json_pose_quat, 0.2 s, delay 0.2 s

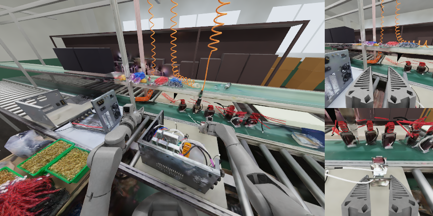R 677 -372 66, 67 -23 -71, -33 -95 0, 75. L 602 202 353, 98 0 -18, 0 -100 0, 59. Base. Camera 49 24 717, 84 0 -55, 0 -100 0
{"right": {"position": [0.677, -0.372, 0.066], "rotation": [0.062, 0.911, -0.153, 0.377], "gripper": 0.075}, "left": {"position": [0.602, 0.202, 0.353], "rotation": [0.002, 0.767, -0.001, 0.642], "gripper": 0.059}, "base": [0.000, 0.000, 0.000]}

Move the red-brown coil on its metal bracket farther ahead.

{"right": {"position": [0.677, -0.373, 0.066], "gripper": 0.034}, "left": {"position": [0.602, 0.201, 0.353], "rotation": [0.002, 0.768, -0.002, 0.641]}, "base": [0.019, -0.006, 0.000]}
